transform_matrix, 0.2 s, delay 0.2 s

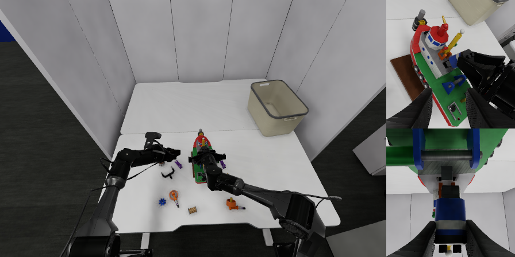R 403 20 230, 85 9 -51, -8 100 4, 30. L 360 151 301, 46 -69 -55, -49 -72 50, 34. Camera -45 70 929, 65 0 -76, -3 -100 -3
right matrix: -0.514 -0.077 0.854 0.403 -0.004 0.996 0.087 0.020 -0.858 0.041 -0.512 0.230; gripper: 0.030
left matrix: 0.741 -0.487 0.462 0.360 -0.039 -0.718 -0.694 0.151 0.670 0.497 -0.551 0.301; gripper: 0.034

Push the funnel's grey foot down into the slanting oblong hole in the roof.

right matrix: -0.513 -0.079 0.855 0.403 -0.013 0.996 0.084 0.018 -0.858 0.032 -0.513 0.229; gripper: 0.000
left matrix: 0.741 -0.488 0.462 0.361 -0.040 -0.718 -0.695 0.151 0.670 0.496 -0.552 0.301; gripper: 0.035
